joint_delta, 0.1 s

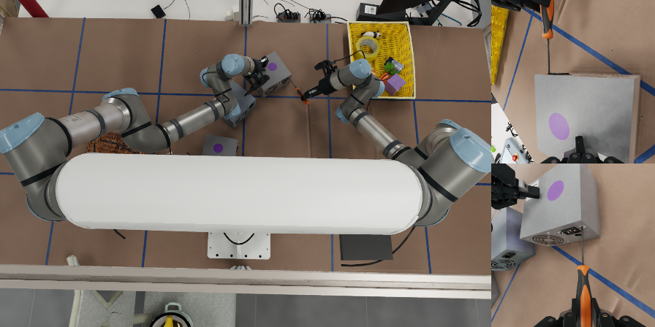R joints 52 -61 60 -16 142 49, 566 -282 71, -4 58 -81, 46 -71 -53, 23. L joints -38 -159 -36 -150 -102 72, 689 -92 100, 39 -42 -82, -43 70 -57, 0. Camera -147 -9 1627, 25 -1 -97, 1 -100 1

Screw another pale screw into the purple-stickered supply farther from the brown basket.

R500500499502500502477 L501502501505497500500
